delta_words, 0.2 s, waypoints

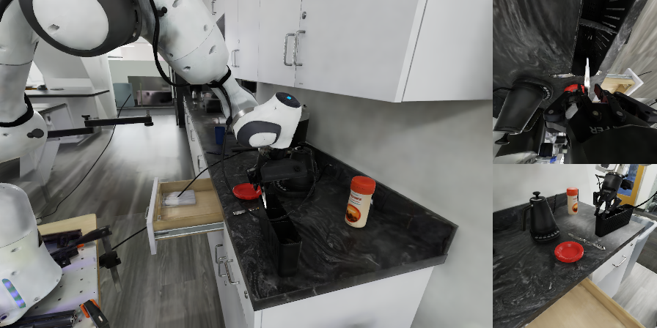R 58 374 745, -14 90 41, -95 0 -31, 38. Camera 710, 1 37 93, 100 -2 0

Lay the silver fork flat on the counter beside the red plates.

R right 1 down 1 away 1 cw 1 close 37
